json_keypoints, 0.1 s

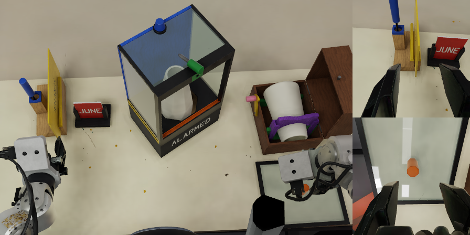R 232 -297 71, 2 -1 -100, 100 2 2, 44. L 314 226 130, 91 8 -41, 9 -100 0, 40. Camera -9 2 875, 44 -4 -90, -5 -100 1
{"right": {"points": [229.9, -296.7, 191.2, 199.9, -298.1, 70.7, 264.0, -296.8, 71.8]}, "left": {"points": [204.4, 216.4, 178.5, 316.3, 196.4, 129.8, 310.8, 256.3, 129.5]}}

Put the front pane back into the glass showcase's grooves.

{"right": {"points": [225.8, -295.3, 184.2, 196.2, -296.9, 63.5, 261.2, -295.4, 65.0]}, "left": {"points": [204.4, 216.3, 178.2, 316.3, 196.1, 129.5, 310.8, 256.2, 129.2]}}
